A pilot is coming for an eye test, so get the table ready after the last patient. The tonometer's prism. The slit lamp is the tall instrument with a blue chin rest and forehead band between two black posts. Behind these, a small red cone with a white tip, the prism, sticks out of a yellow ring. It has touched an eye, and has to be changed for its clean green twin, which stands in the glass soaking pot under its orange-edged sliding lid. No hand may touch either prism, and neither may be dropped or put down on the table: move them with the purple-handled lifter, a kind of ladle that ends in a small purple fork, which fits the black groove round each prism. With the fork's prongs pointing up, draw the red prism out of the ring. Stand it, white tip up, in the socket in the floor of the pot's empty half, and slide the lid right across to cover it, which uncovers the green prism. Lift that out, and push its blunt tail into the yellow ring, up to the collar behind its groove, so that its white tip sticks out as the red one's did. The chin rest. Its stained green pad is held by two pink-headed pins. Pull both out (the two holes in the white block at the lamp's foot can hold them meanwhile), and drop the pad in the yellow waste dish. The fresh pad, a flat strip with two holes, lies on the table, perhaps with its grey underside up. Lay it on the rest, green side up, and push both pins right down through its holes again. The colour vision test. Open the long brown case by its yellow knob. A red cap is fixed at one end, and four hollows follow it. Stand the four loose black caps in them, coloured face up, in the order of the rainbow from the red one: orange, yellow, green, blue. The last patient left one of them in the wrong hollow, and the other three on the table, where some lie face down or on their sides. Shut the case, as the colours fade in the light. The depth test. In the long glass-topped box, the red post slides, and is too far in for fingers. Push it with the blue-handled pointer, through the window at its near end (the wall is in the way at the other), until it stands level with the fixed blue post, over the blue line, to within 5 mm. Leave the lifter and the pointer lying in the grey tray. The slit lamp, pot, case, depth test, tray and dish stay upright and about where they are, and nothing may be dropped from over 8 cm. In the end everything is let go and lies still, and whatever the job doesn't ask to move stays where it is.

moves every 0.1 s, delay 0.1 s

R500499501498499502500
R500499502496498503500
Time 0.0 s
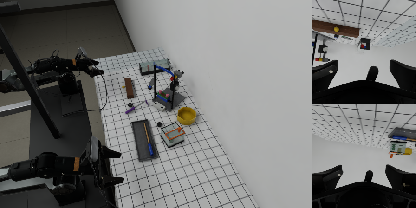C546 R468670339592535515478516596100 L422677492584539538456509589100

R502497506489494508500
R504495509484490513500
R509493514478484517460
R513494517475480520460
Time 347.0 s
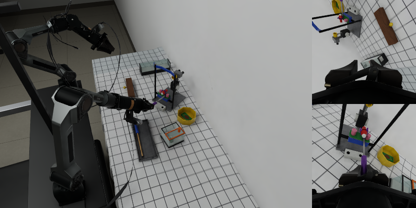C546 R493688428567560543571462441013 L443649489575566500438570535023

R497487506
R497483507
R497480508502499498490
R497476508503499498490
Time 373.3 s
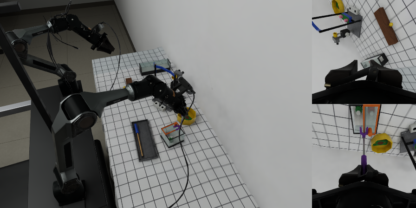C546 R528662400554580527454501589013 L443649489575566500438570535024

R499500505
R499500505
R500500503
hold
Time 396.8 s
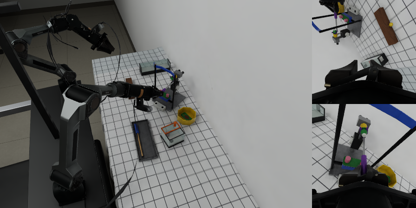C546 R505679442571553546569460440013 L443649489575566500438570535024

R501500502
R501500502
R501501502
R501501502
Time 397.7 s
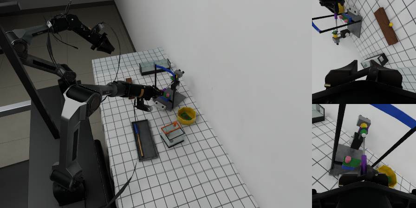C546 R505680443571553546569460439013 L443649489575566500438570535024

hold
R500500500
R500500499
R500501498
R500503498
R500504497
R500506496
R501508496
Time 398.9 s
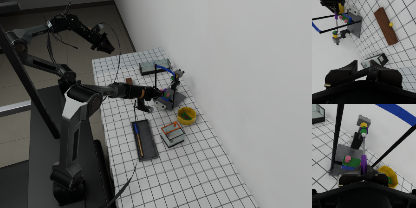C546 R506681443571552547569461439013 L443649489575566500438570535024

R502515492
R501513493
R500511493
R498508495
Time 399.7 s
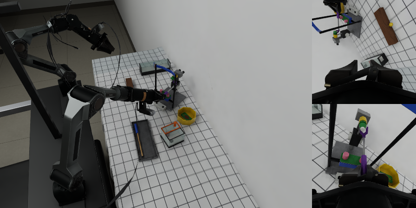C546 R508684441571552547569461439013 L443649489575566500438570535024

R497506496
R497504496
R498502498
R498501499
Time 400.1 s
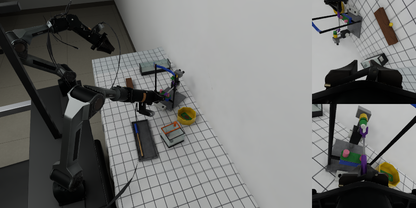C546 R507685441571553546569461440013 L443649489575566500438570535024

R499501499
R497501498
R496501497
R493502494
R492501492
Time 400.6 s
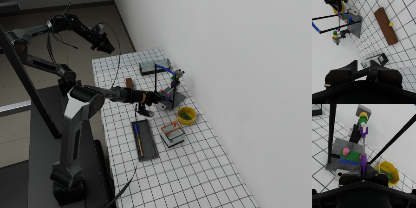C546 R507686440571554546569460440013 L443649489575566500438570535024

R490498490
R488497489
R485496487500500500490
R483494486
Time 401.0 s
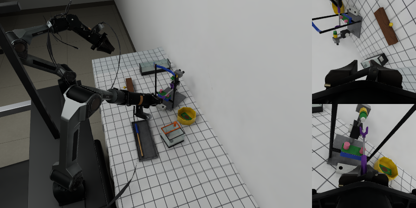C546 R504687436571554545569460439013 L443649489575566500438570535024

R480491484
R479489483
R476486482
R475482481
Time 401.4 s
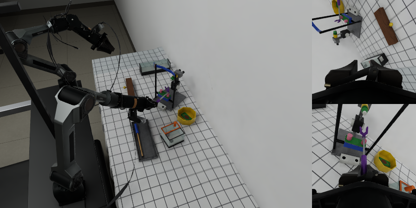C546 R497686429570556544569460440013 L443649489575566500438570535024

R475480480503499498490
R475480480503500498490
R478483482503500499490
R481484484
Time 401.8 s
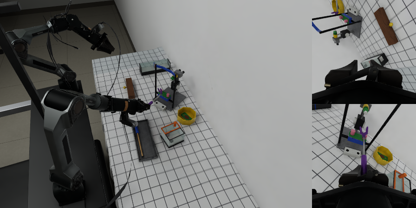C546 R488682422570555545570459441013 L443649489575566500438570535024

R492492488500498501490
R501499491497496503490
R510510491493488508490
R517519489489482513490
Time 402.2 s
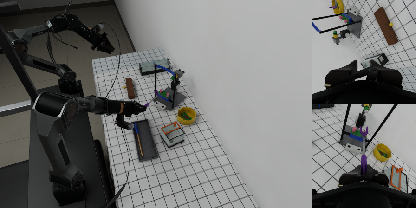C546 R485682418567557546573460444013 L443649489575566500438570535024

R517521479488474516490
R513518473489468517490
R507507466495464517490
R501499462499462517490
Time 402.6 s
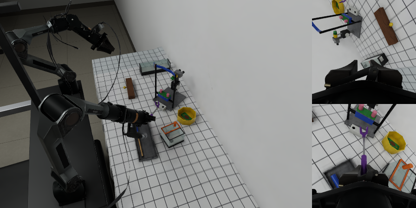C546 R491691408541576551591471469013 L443649489575566500438570535024

R497494457504463517490
R495494453506464517490
R496501456506469515490
R498506462506475513490
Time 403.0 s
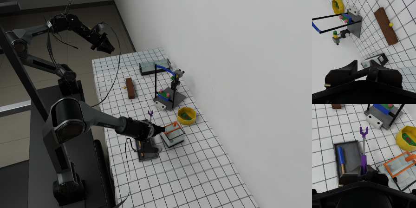C546 R492691392505579561600491504013 L443649489575566500438570535024

R499511477505483508490
R500513488504490504490
R501511497503495501490
R503507501502497500490
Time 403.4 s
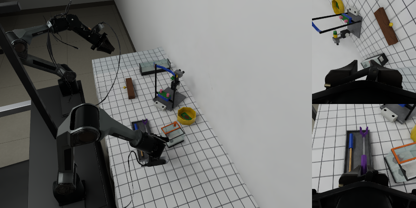C546 R491696384486576563598501521013 L443649489575566500438570535024

R503502503
R504499503
R504497503
R504497503
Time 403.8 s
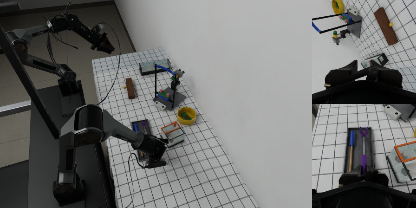C546 R490698383484576563597502523013 L443649489575566500438570535024

R504497503
R504497503
R504497503
R503497502
R501498501
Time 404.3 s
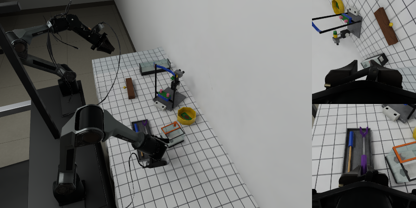C546 R491698384485575564597501522013 L443649489575566500438570535024

hold
hold
hold
hold
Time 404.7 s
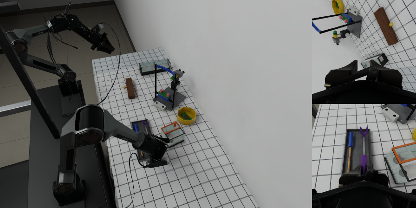C546 R491698384485575564597501523013 L443649489575566500438570535024

R500501500
R500502500
R500504500
R500506500
R500509500
R500511500
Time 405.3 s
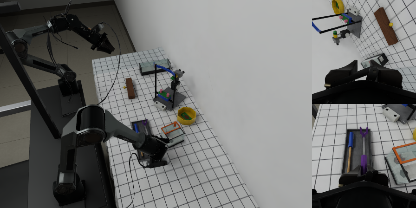C546 R491699384484574565597501523013 L443649489575566500438570535024

R500511500
R500512499
R499510499
R498509499
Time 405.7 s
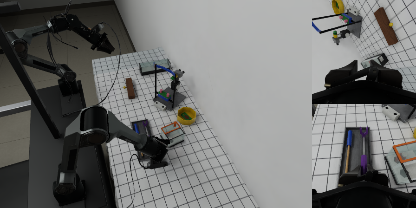C546 R492701385484574565597500523013 L443649489575566500438570535024

R497507499
R497505499
R497505499
R497505499
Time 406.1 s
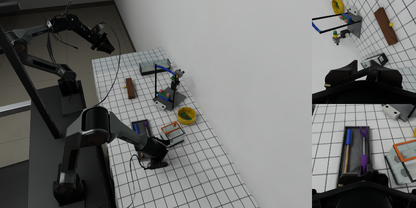C546 R492702385485574565597500523013 L443649489575566500438570535024

R497504499
R497503499
R498502500
hold
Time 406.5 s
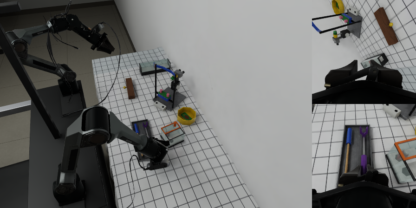C546 R491703384485575565597501522013 L443649489575566500438570535024

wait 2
R500500500500500500514
R500500500500500500512
R500500500500500500509
hold
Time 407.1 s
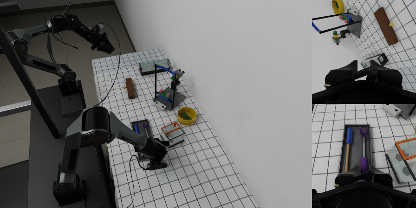C546 R491703384485575565598501522024 L443649489575566500438570535024

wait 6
R500498498
R501495497
R501488495
R501481493
R500468490500499497500
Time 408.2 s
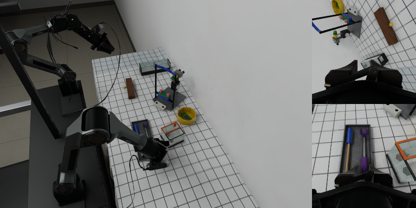C546 R491702384484575564597501522024 L443649489575566500438570535024

R500458488500499494500
R491446486499499487500
R482439485498498482500
R467438483497497476500
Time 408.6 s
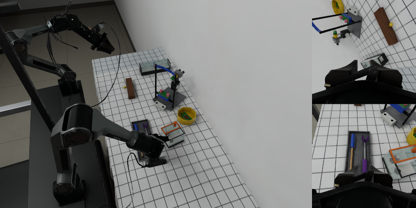C546 R490689381491576564597492523024 L443649489575566500438570535024

R456440482497497472500
R449449479496498469500
R448457478496499467500
R453470478496500467500
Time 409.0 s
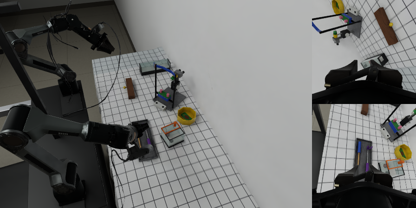C546 R475669375512577563589463528024 L443649489575566500438570535024

R457480479496501468500
R467489482497502474500
R476494485497502478500
R487497490498502485500
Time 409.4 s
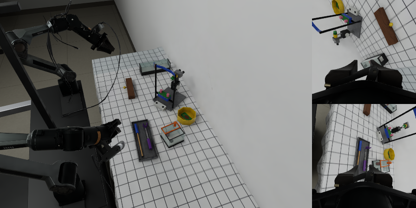C546 R460662370536570561572437529024 L443649489575566500438570535024

R494498493498502490500
R499498495499502494500
R502497496499502496500
R503497497500501497500
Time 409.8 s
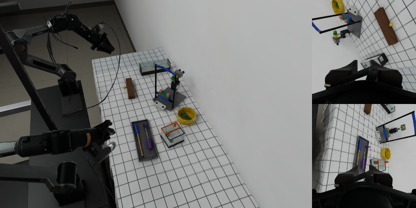C546 R456662368543568560567432530024 L443649489575566500438570535024

R504497497500501497500
R503497498499501497500
R501497499
R501498499
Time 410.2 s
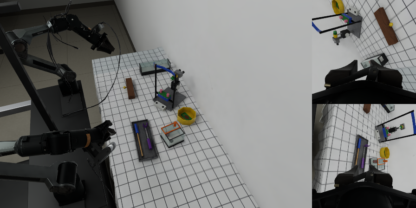C546 R456662368544567560566431530024 L443649489575566500438570535024

R503497498
R503497499
R502498499
hold
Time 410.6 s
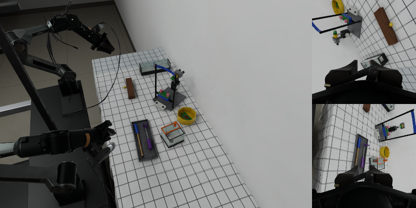C546 R457662367545567559566431529024 L443649489575566500438570535024

hold
hold
hold
hold
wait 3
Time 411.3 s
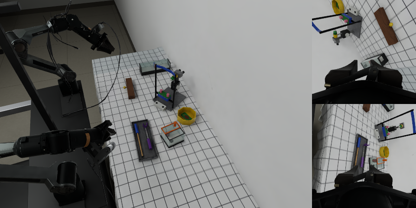C546 R457662367545567559565430529024 L443649489575566500438570535024

hold
hold
hold
hold
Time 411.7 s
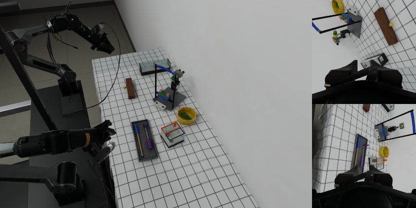C546 R457662367545567559565430530024 L443649489575566500438570535024

hold
hold
hold
hold
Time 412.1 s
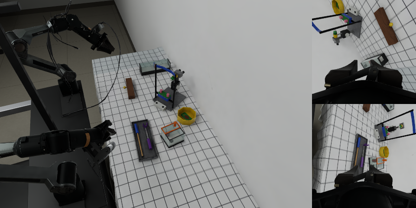C546 R457662367545567559565430530024 L443649489575566500438570535024

done
